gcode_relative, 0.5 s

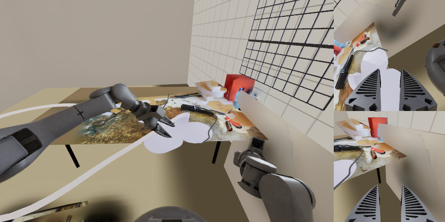R 329 -354 91, 69 -44 -57, -53 -85 0, 61. L 449 4 144, 22 -65 -73, -83 27 -49, 56. Base. Camera -119 26 599, 86 0 -50, 0 -100 1

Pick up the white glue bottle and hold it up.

T1 G91 G1 X0.0 Y0.0 Z0.0 A0.0 B0.0 C0.0 S61.7
T2 G91 G1 X0.0 Y0.0 Z0.0 A0.0 B0.0 C0.0 S55.7
M100 (base) 22.3 -13.1 1.4
